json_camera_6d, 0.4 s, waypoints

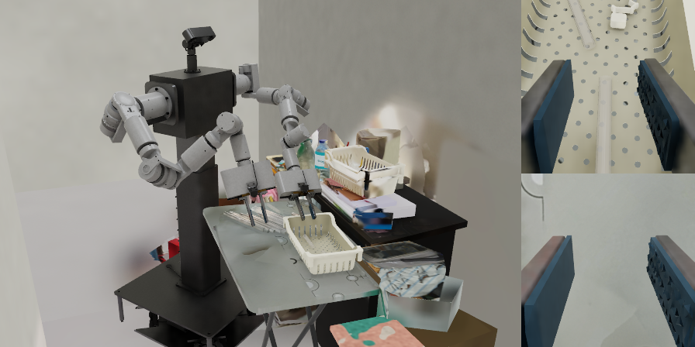R -4 149 1593, 26 96 -9, -96 24 -15, 34. L 169 150 1782, 22 84 -50, -95 9 -28, 32. Camera 856, 0 -94 -34
{"right": {"position": [-0.004, 0.149, 1.593], "rotation": [0.127, -0.129, -0.984, -0.959, 0.239, -0.155], "gripper": 0.034}, "left": {"position": [0.169, 0.150, 1.782], "rotation": [0.194, -0.537, -0.821, -0.955, 0.088, -0.283], "gripper": 0.032}}

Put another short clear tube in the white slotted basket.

{"right": {"position": [-0.004, 0.149, 1.593], "rotation": [0.127, -0.129, -0.984, -0.958, 0.239, -0.155], "gripper": 0.035}, "left": {"position": [0.164, 0.103, 1.783], "rotation": [0.184, -0.540, -0.821, -0.956, 0.096, -0.277], "gripper": 0.032}}
